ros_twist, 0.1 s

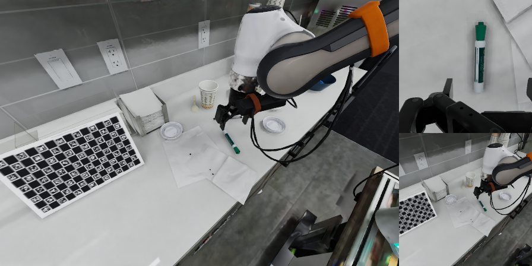R 555 195 95, 0 0 -100, 33 94 0, 87. Camera 328 554 497, 51 -44 -74, -64 -77 1

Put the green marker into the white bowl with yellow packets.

twist: {linear: {x: -0.005, y: 0.001, z: -0.023}, angular: {x: 0.00, y: 0.00, z: 0.00}}
gripper: {position: 0.084}
